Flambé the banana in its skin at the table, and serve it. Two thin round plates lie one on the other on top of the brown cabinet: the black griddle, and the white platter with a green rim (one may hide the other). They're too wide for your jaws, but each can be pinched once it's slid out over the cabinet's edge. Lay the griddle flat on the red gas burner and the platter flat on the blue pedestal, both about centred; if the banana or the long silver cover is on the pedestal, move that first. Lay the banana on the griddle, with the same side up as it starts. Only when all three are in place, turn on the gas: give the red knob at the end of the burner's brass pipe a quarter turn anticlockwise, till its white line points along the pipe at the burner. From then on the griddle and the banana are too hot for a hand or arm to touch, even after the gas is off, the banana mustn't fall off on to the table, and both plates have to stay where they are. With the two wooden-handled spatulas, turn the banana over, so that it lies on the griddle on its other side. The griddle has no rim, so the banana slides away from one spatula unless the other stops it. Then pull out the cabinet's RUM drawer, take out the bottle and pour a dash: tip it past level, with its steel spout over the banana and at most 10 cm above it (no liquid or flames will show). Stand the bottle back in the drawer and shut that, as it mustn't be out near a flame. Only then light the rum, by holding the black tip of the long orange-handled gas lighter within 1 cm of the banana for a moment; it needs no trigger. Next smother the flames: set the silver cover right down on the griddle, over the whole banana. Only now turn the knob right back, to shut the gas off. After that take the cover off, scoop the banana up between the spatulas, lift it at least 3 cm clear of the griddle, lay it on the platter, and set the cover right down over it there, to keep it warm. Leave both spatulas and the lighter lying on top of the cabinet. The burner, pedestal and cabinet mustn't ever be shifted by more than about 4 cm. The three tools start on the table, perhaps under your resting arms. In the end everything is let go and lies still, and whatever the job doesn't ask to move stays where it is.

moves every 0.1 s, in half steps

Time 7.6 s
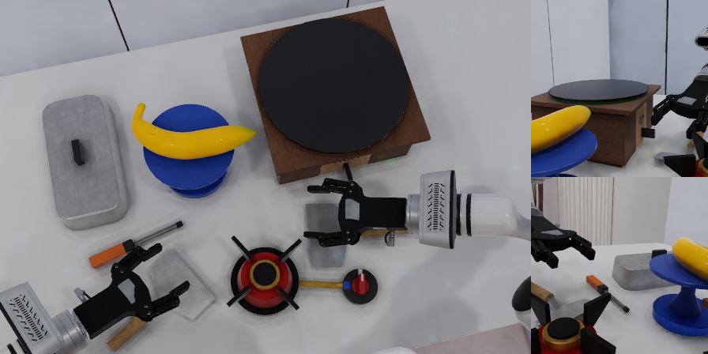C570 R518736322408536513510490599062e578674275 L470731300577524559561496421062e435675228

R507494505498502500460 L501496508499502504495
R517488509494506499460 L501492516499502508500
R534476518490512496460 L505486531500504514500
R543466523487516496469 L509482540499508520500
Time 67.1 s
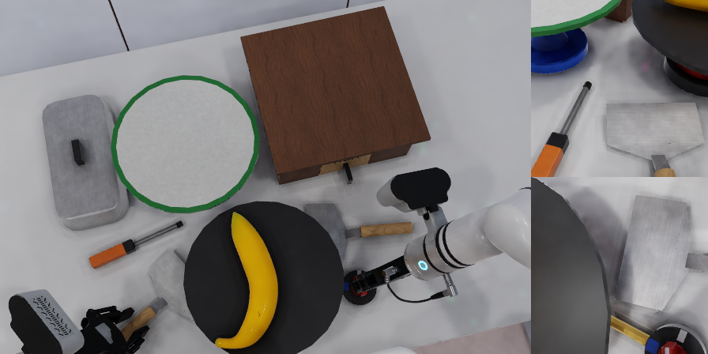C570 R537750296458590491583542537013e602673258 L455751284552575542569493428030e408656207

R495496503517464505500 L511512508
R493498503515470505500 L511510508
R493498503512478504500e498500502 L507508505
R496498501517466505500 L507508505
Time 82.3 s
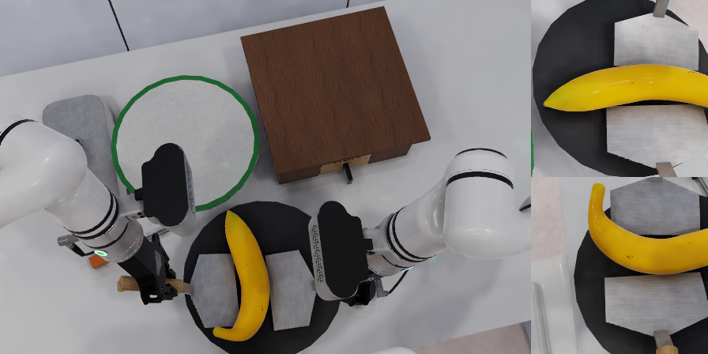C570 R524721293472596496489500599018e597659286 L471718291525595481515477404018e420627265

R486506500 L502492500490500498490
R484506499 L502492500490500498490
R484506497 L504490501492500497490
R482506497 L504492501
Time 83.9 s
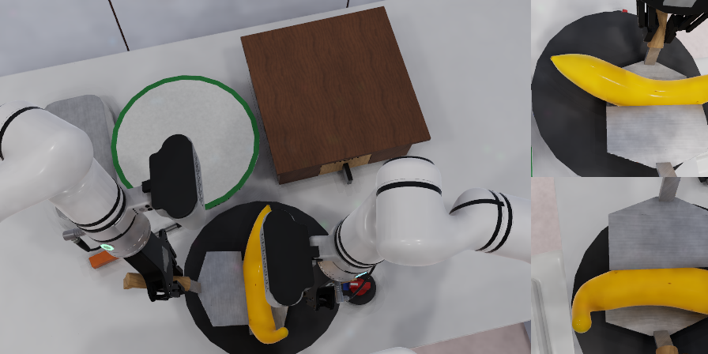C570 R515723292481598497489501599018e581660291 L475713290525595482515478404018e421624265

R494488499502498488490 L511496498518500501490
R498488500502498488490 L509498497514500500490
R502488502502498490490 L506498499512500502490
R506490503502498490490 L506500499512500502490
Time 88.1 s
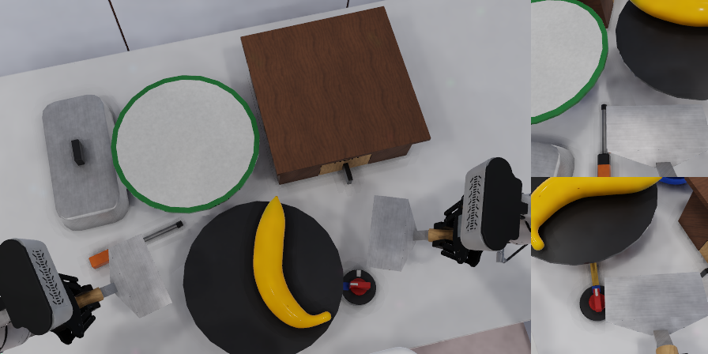C570 R562723309461591512517494598018e623655256 L443721287533589532547514413018e395624218

R548558504501520520490 L449534491512480490490
R527534498500514512490 L472520495505486493490
R526534500500514512490 L493526493502486490490
R533544510503516519490 L504532501504488488490
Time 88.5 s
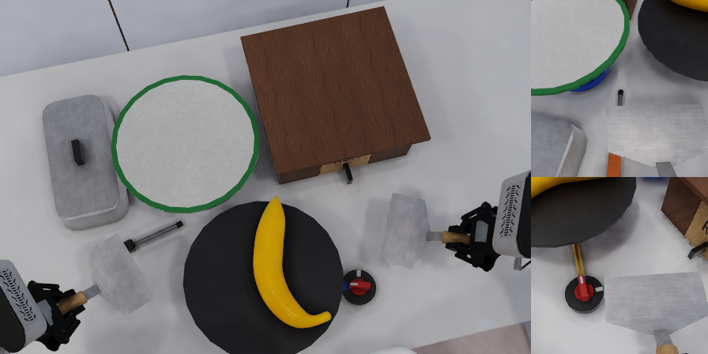C570 R570731310454587518526495596018e622659245 L438726287534585540556516418018e396628210

R550558506501522520490 L503544494502486486490
R524532502500514514490 L507526497502492490490
R522532504500514514490 L527532498498492486490
R531542509503514519490 L544544503497492481490
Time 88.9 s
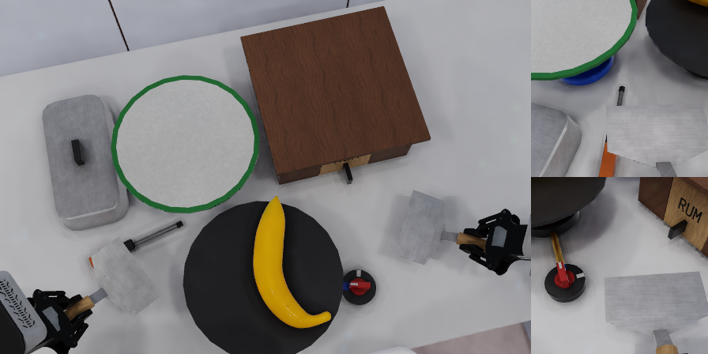C570 R577740311446581523536497593018e619662241 L440733286538582542562511422018e398636207

R542552505501518518490 L553550497495492479490
R525542506502514514490 L559548498495494479490
R513534508500510512490 L557548499495492481490
R509530508500508510490 L555542499495494483490
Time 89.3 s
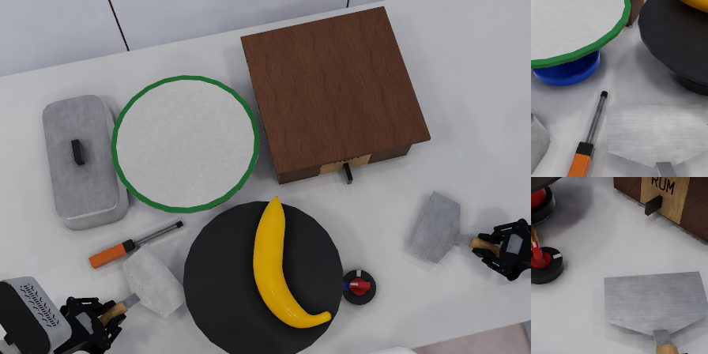C570 R584749312442576529544499590018e616665243 L450743286547578541566500425018e402647208

R505518505501506508490 L536528500498496488490
R498512502 L526524500498498489490
R496510501 L522526500497496491490
R496510501 L524524500497498493490
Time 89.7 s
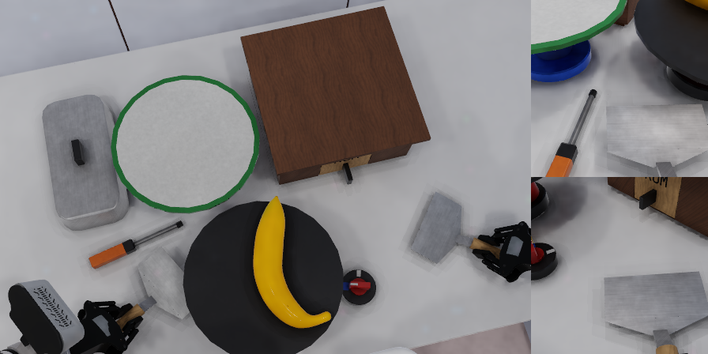C570 R584752312441575530545500589018e615666245 L454748286550576541568495427018e406654208

R498510502 L522518502499498494490
R497506504 L516514501
R498504502 L512512502
R498502502 L506512501
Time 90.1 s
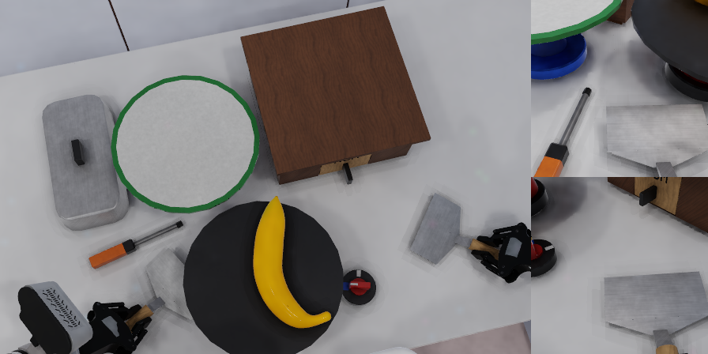C570 R584754312441575530545500589018e614667246 L457751286551575541568494427018e408657209

R498504502 L504512501
R495504503 L504512501
R495502503 L504508501
L506506501
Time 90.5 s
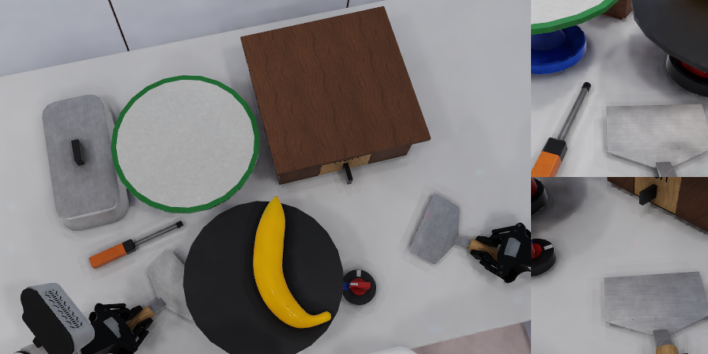C570 R584754312441575530546500589018e614667247 L457753286552575541568493427018e409658209

L504506501
L504504501
hold
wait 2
R500500500500500500514 L502502500500500498514
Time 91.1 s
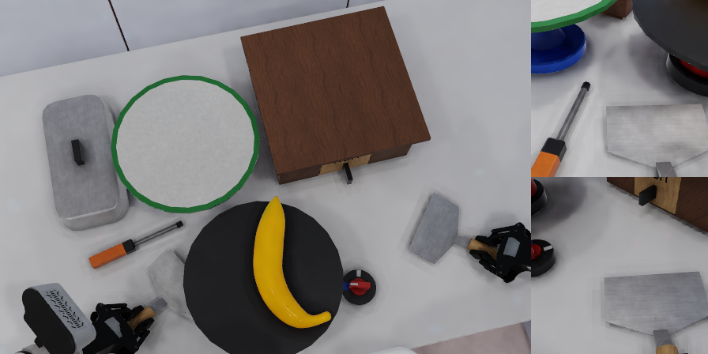C570 R584754312440574530546500589018e614667247 L457754286552575541568493427018e410659209

R500500500500500500513 L502502500500500498512
R500500500500500500511 L502500498498500500511
L500500498
hold
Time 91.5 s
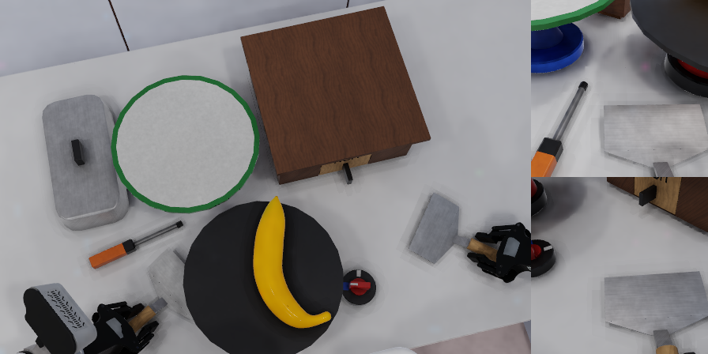C570 R584754312440574530546500589029e614667247 L457754286552575541568493427030e410659209

hold
hold
R502492498 L500494500
R505486497 L498488500
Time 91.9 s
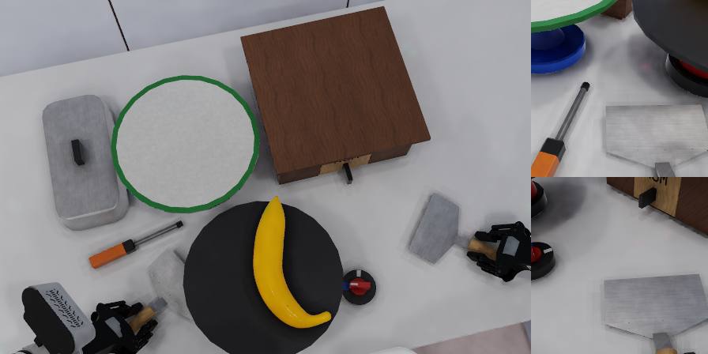C570 R584753313440574530546500589029e614667246 L457753286552575541568492427030e409658209

R505474497498502500500 L490474498
R502464498498506500500 L484466497500502502500
R485462506494512497500 L474460512499508508500
R470466511490520496500 L467456525496514513500
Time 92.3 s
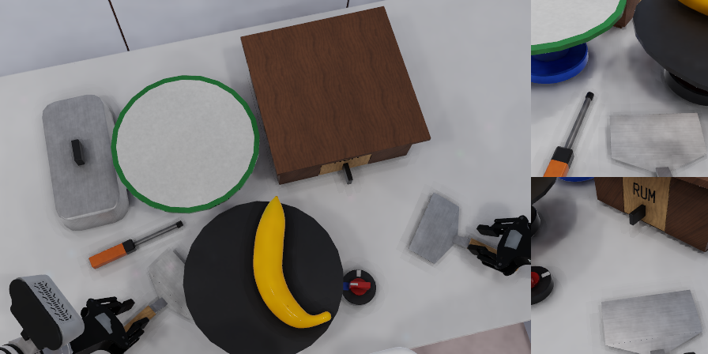C570 R581746314443575532553504585029e615666241 L454746287552577538566493425030e406653212

R452472520493524495500 L466460547497520518500
R444480521491526494500 L465470553497522518500
R457488517492518497500 L473480542498516514500
R458488521495518495500 L477494543496516513500
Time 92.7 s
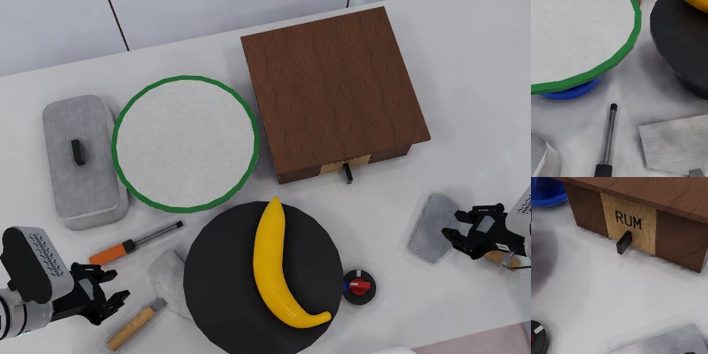C570 R571742319451579536567508574029e614667237 L448741296548583530557497418030e403647225

R447486524491524494500 L470508548493520517500
R450484522496516497500 L482504548498516512500
R453494525494518497500e461530516 L489508541498514510500
R445500527488526496500e445540527 L484520536494514511500
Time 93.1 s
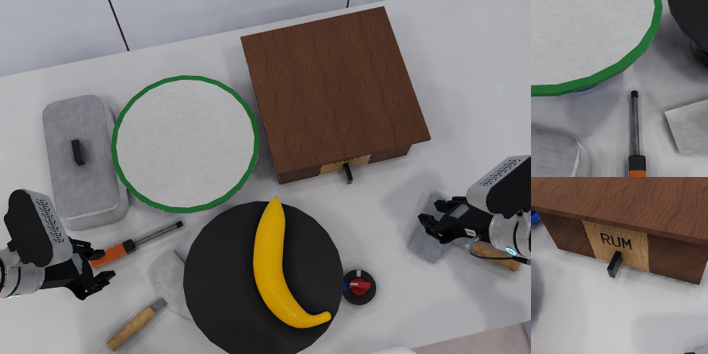C570 R562740323459583539579511560029e608671239 L442744304542588522548500412030e406646238

R446496521494516497500 L490514533496512510500
R446504519494516497500 L503508521497508504500
R443516523488524496500 L498508512497506504500
R444508521494516499500 L498506510
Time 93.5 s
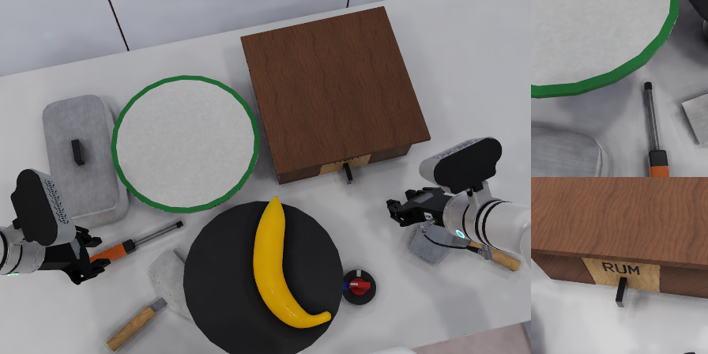C570 R551741328466585540588513546029e598677245 L440746309540590519543500410030e411646245

R445508523494518499500 L503502505
R445516525488526496500e449514548
R444510519492516499500e470504548
R458508523496512497500
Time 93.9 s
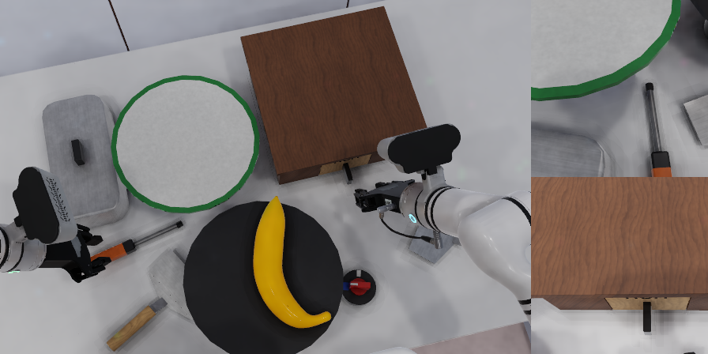C570 R542744333473588539594515532029e589680253 L441746309539590519543500410030e411647246

R468516523495516495500
R462510518496510497500e481496541
R475510518498504500500e504490539
R492512523500502498500
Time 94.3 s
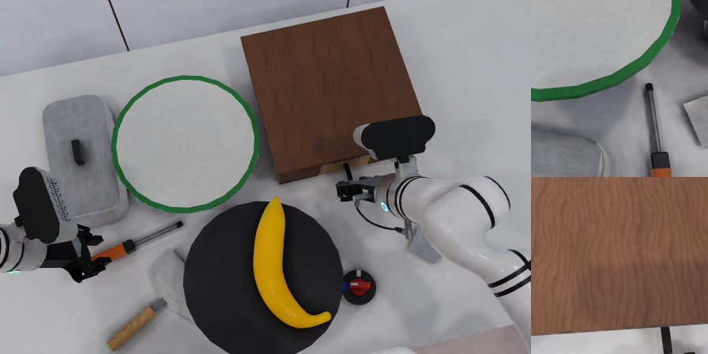C570 R536747336477590538596514525029e586679260 L441746309540590519543500410030e411647246

R495512519
R492508511e514488527
R494506509e522486528
R504506513
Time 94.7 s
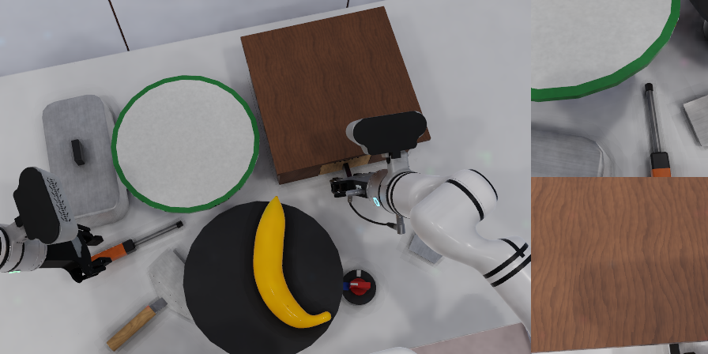C570 R534749339477590538596514524029e587677264 L441746309540590518543500410030e411647246

R504508515
R498508510e510488522
R499504506e516486523
R505502509
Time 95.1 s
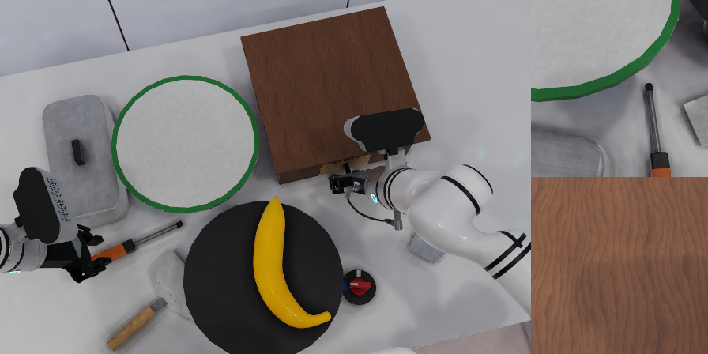C570 R534750340477590538596514524029e589676267 L441746309540590518543500410030e411647246

R503506509
R499504504
Re505494509
Re505494507
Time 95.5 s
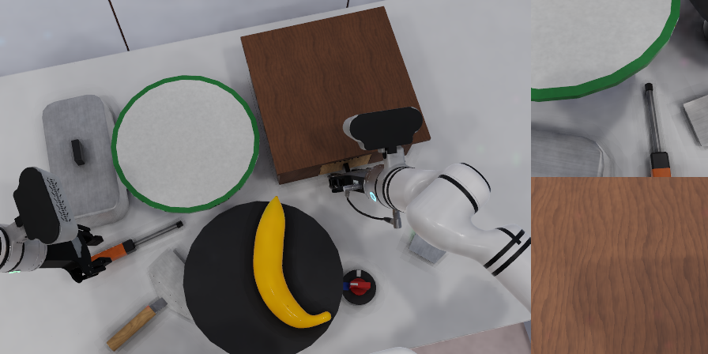C570 R534751341477590538596514524029e589675269 L441746309540590518543500410030e411647246

R504500503
R504500503
hold
hold
hold
